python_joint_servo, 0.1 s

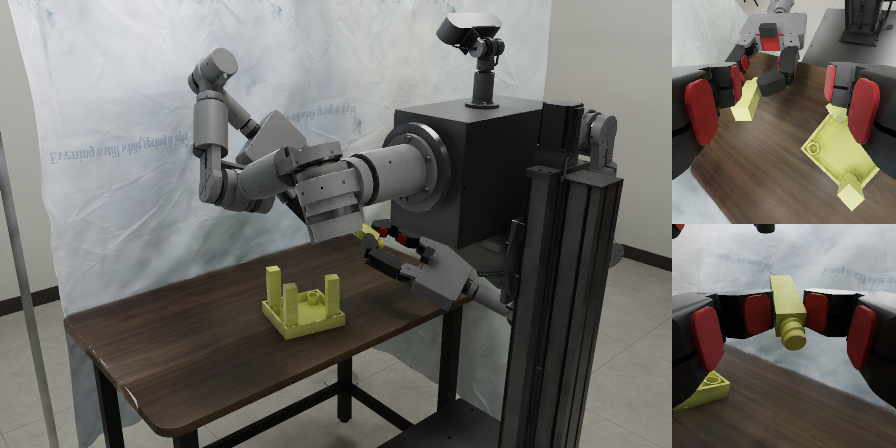R joints 92 -79 -155 -64 43 -64 -49, 356 -23 192, 84 42 35, 34 -90 28, 4. L joints -155 -91 112 -78 -83 121 90, 334 91 280, -37 -58 -73, -39 80 -45, 106. Camera -774 1028 784, 72 -60 -34, -64 -77 0
right.servo_j([1.597, -1.385, -2.710, -1.116, 0.752, -1.118, -0.854])
right.gripper.move(0.004)
left.servo_j([-2.708, -1.595, 1.963, -1.356, -1.457, 2.112, 1.575])
left.gripper.move(0.106)

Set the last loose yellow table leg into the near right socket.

right.servo_j([1.651, -1.353, -2.776, -1.101, 0.661, -1.140, -0.826])
right.gripper.move(0.000)
